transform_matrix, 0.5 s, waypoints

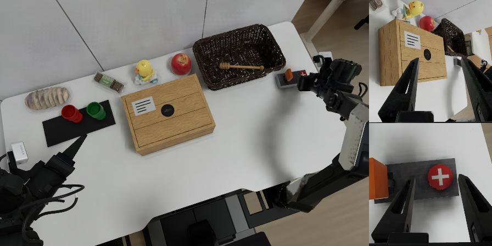R 382 -532 59, 69 -17 -70, -23 -97 1, 46. L 319 206 295, 69 -62 -38, -9 -59 80, 45. Camera 132 9 855, 26 -9 -96, -31 -95 0
right matrix: 0.682 -0.234 0.693 0.382 -0.160 -0.972 -0.171 -0.532 0.714 0.006 -0.700 0.059; gripper: 0.046
left matrix: 0.718 -0.088 0.691 0.319 0.521 -0.591 -0.616 0.206 0.462 0.802 -0.379 0.295; gripper: 0.045

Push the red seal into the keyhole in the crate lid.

right matrix: 0.682 -0.239 0.691 0.387 -0.167 -0.971 -0.172 -0.537 0.712 0.002 -0.702 0.044
left matrix: 0.717 -0.088 0.691 0.319 0.521 -0.591 -0.616 0.206 0.463 0.802 -0.378 0.295; gripper: 0.046
